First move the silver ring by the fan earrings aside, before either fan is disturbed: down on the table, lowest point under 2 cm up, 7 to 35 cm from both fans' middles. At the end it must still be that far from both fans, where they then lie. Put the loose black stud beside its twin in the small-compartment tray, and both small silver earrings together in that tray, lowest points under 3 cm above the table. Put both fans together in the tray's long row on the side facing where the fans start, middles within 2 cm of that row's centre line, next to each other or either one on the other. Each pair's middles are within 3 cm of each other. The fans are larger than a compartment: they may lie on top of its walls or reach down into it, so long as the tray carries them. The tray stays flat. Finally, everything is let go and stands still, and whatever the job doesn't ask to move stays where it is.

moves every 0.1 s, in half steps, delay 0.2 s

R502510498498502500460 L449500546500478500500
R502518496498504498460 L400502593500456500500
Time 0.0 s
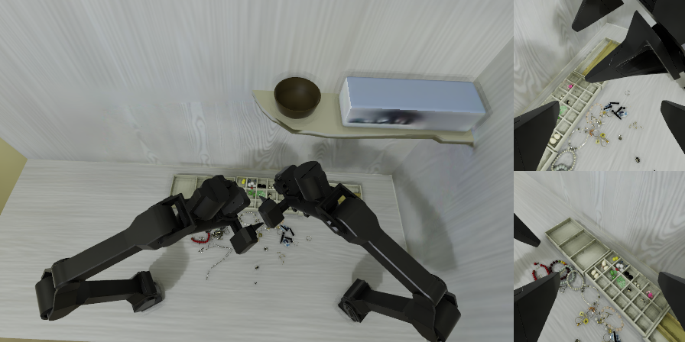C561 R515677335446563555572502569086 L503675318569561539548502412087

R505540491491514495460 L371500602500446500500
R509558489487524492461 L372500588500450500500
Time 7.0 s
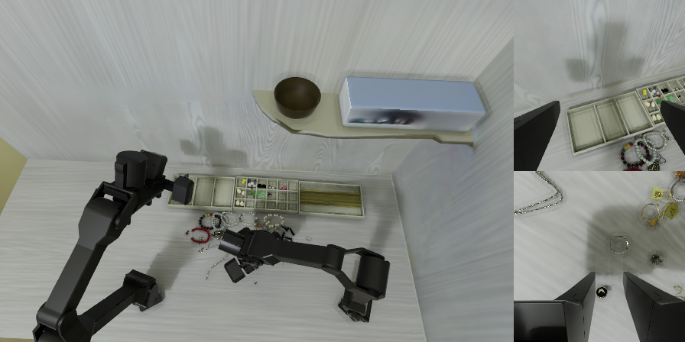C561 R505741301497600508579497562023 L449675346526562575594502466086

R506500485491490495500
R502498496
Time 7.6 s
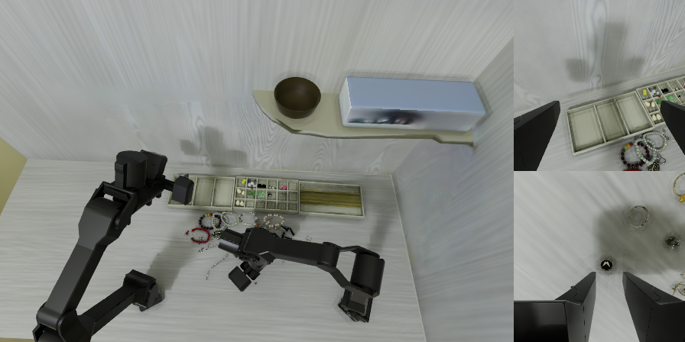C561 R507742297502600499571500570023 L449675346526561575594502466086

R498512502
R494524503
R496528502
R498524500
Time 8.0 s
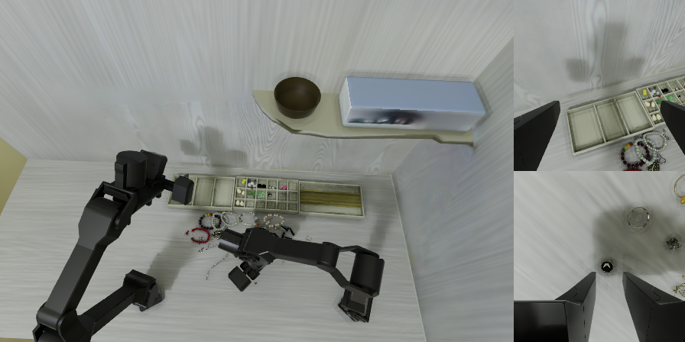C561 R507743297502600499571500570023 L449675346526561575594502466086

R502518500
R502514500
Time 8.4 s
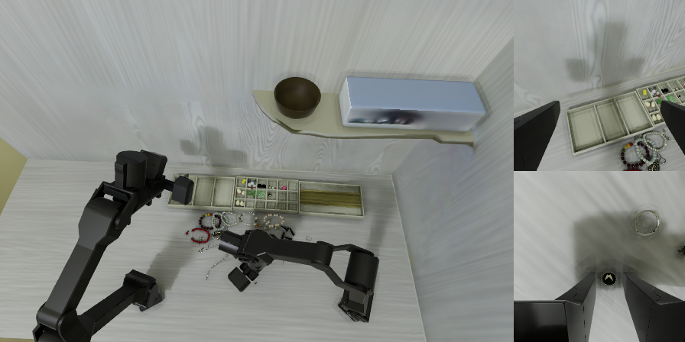C561 R507748297502600499571500570023 L449675346526561575594502466086

R502500502500500498494
hold
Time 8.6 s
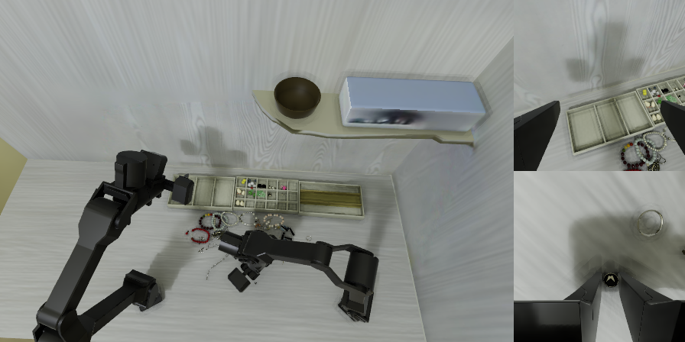C561 R506748297501600498571500570012 L449675346526561575594502466086

hold
hold
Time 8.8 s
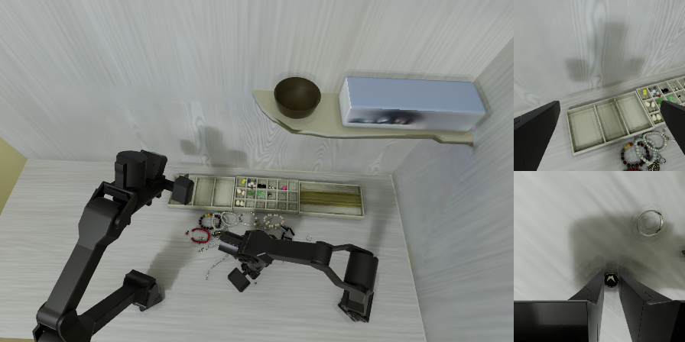C561 R506748297501600498571500570010 L449675346526561575594502466086

R500490500
R500478500
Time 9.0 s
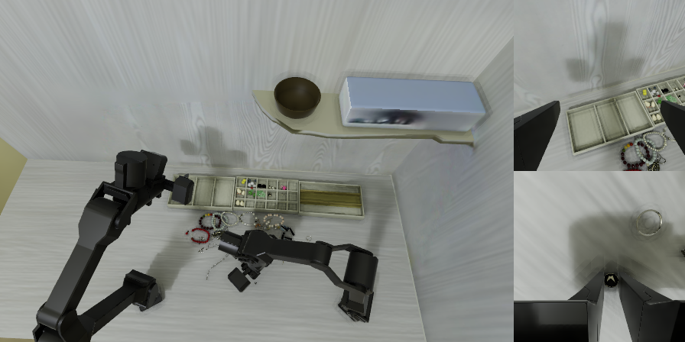C561 R506748297502600498571500570010 L449675346526561575594502466086

R498460502
R500448502
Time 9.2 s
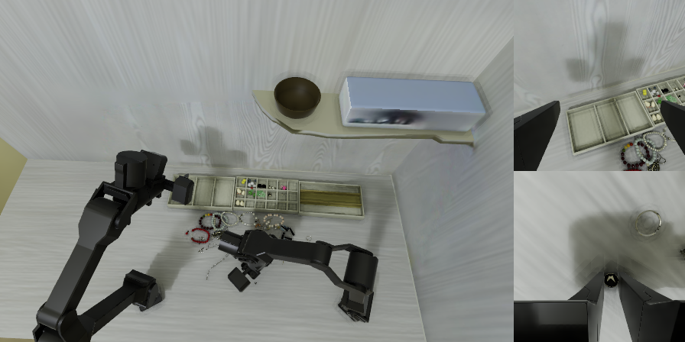C561 R506747297502600498571500570010 L449675346526561575594502466086

R500458500
R500472500
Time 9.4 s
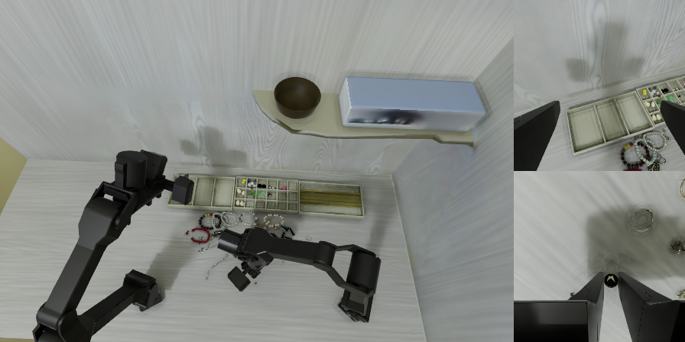C561 R506743297502600498572500570010 L449675346526561575594502466086

R498486500
R498494500
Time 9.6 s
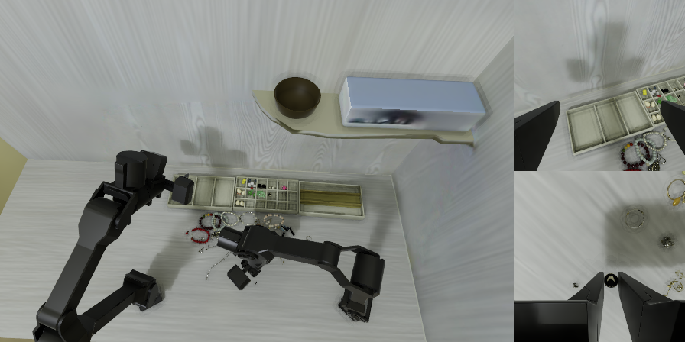C561 R507739297502600498572500570010 L449675346526561575594502466086

hold
hold
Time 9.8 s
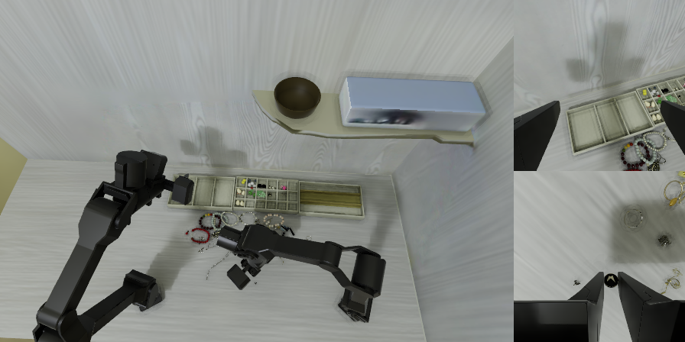C561 R506738297502600498572500570010 L449675346526561575594502466086

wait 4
R504496518500490500500
R510496535500478500500
R516492565500470500500
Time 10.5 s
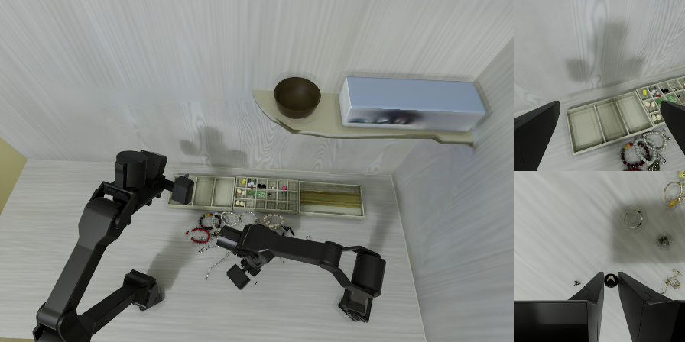C561 R506737298502600498570500571010 L449675346526561575594502466086

R520492586500468500500
R526490612500466500500
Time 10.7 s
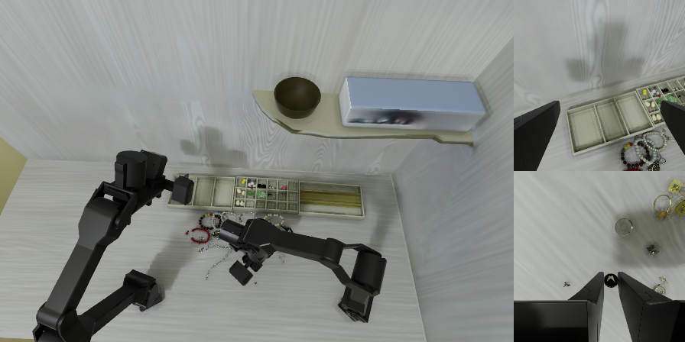C561 R507737302502600498565500576010 L449675346526561575594502466086

R531490625500464500500
R534492631500464500500
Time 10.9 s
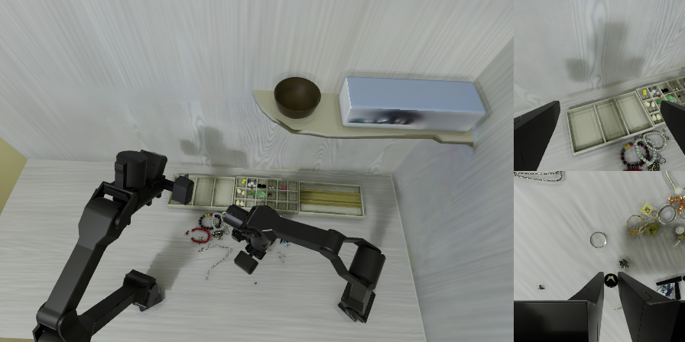C561 R510736314502600498553501585010 L449675346526561575594502466086

R534496631500464500500
R529504621500466500500
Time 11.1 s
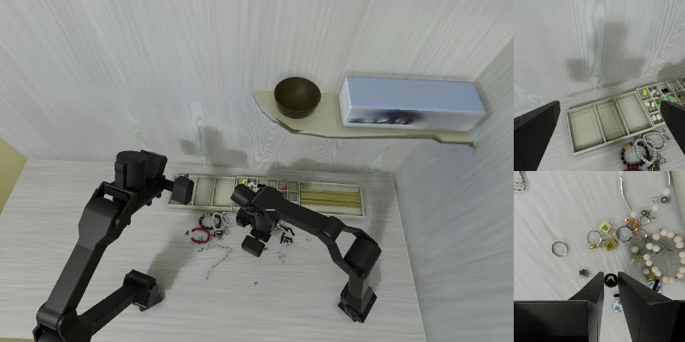C561 R514735328501600498542501591010 L449675346526561575594502466086

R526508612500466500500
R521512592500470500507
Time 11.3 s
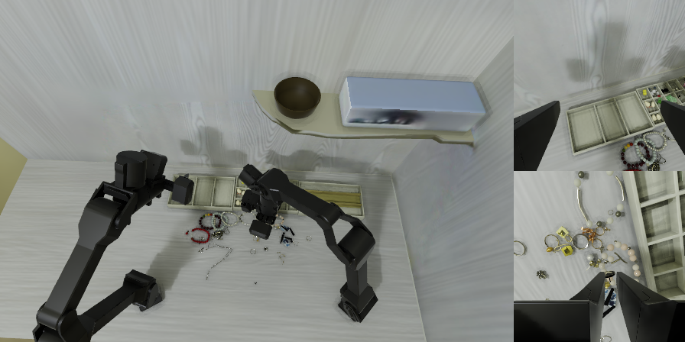C561 R516735338501600498533502594005 L449675346526561575594502466086

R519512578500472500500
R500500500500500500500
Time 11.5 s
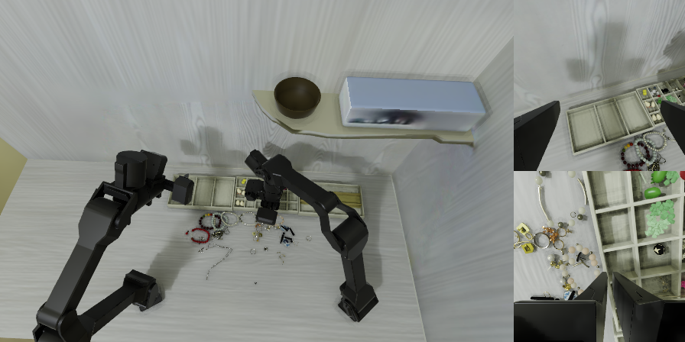C561 R519736351501600498520502598005 L449675346526561575594502466086

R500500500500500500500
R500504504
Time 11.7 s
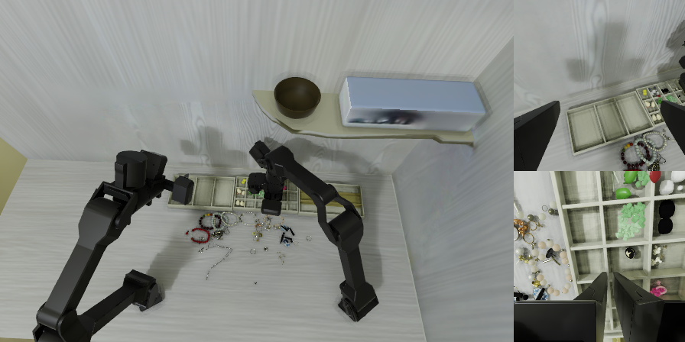C561 R520737354502600498515502599005 L449675346526561575594502466086

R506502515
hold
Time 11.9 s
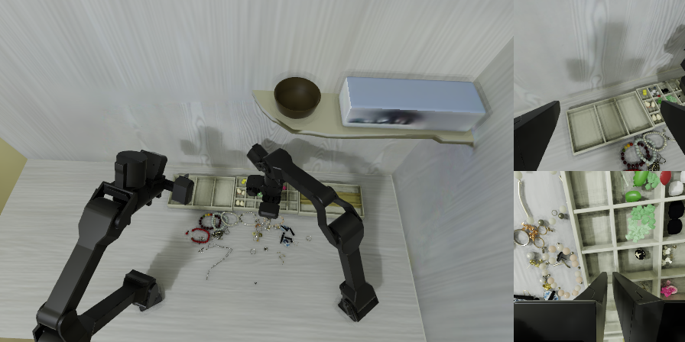C561 R520737354501600498515502599005 L449675346526561575594502466086

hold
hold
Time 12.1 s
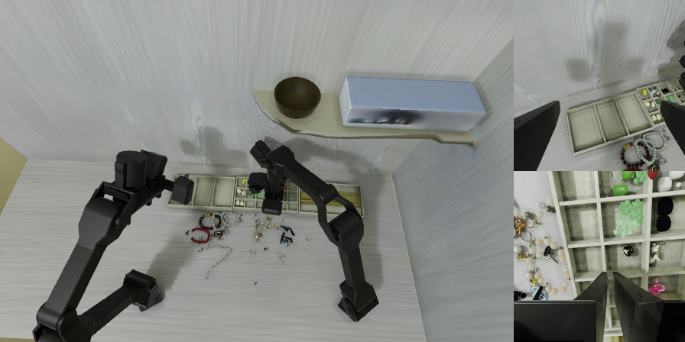C561 R520737354502600498515502599005 L449675346526561575594502466086

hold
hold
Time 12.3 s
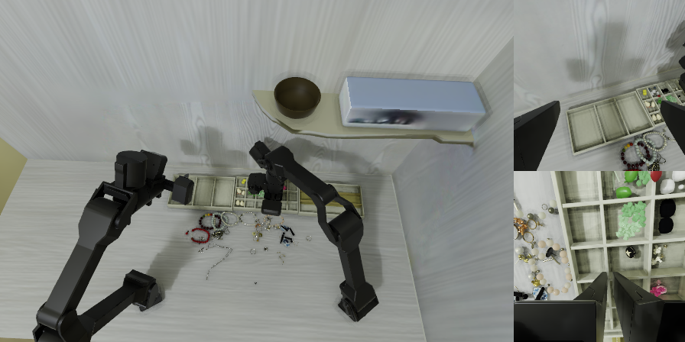C561 R520737354502600498515502599005 L449675346526561575594502466086

R496502486500508500500
R493502473500516500500
R486504449500530500506
R484504435500540500506
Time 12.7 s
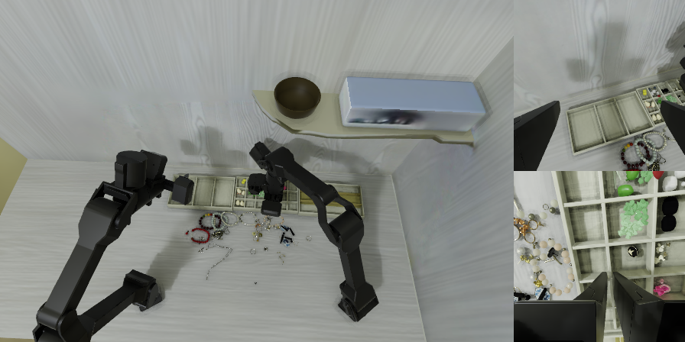C561 R520738351502600498521502598005 L449675346526561575594502466086

R484508437500544500500
R487514445500546500500
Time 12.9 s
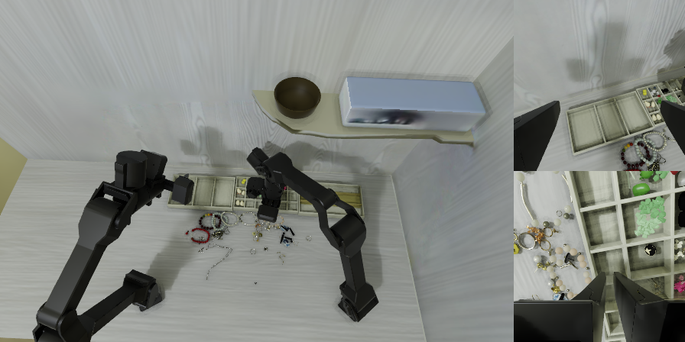C561 R518738345502600498534502594010 L449675346526561575594502466086

R492520469500536500500
R496524486500524500500
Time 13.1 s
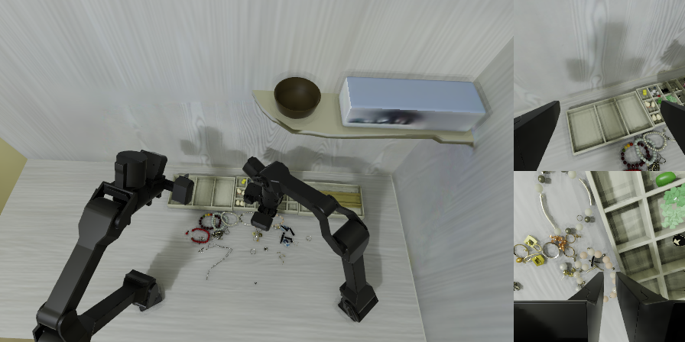C561 R517739341502600498544501590010 L449675346526561575594502466086

R500514498500510500500
R502506500
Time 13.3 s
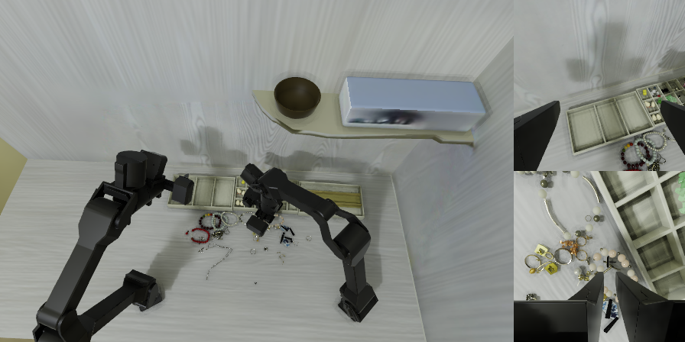C561 R516741338502600498554501584010 L449675346526561575594502466086

hold
hold
